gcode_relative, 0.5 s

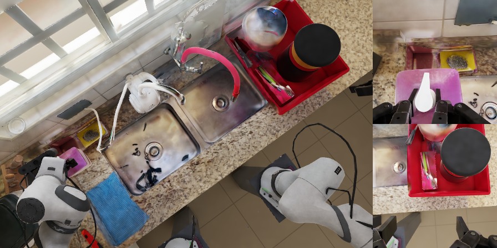R 201 -591 462, 26 -2 -97, -9 -100 0, 88. L 587 405 247, 40 -1 -92, -4 -100 -1, 29. Camera 318 16 1214, 13 -9 -99, -58 -82 0

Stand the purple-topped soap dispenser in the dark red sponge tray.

T1 G91 G1 X0.0 Y0.0 Z0.0 A0.0 B0.0 C0.0 S88.2
T2 G91 G1 X58.9 Y12.8 Z-0.3 A0.1 B0.1 C0.1 S0.4
